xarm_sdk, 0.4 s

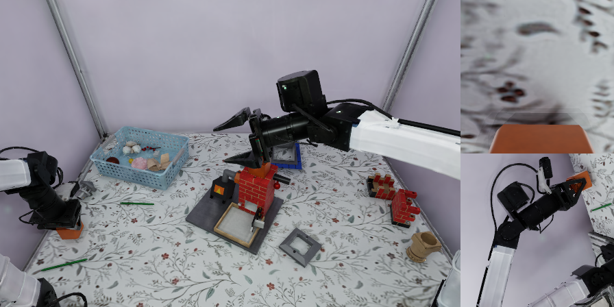R 279 36 319, 8 93 -35, -35 -31 -88, 73. L 259 478 43, 16 3 -99, 7 -100 -2, 48. Camera -184 17 678, 77 1 -64, 1 -100 -1
right.set_servo_cartesian([278.8, 35.8, 319.1, -111.8, 17.9, -11.6])
right.set_gripper_position(662)
left.set_servo_cartesian([259.3, 478.5, 42.6, -178.7, -9.1, 3.8])
left.set_gripper_position(435)

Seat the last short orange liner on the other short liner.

right.set_servo_cartesian([278.8, 35.8, 319.3, -111.7, 17.9, -11.6])
right.set_gripper_position(673)
left.set_servo_cartesian([307.8, 465.2, 92.2, -171.7, -20.0, 1.1])
left.set_gripper_position(315)
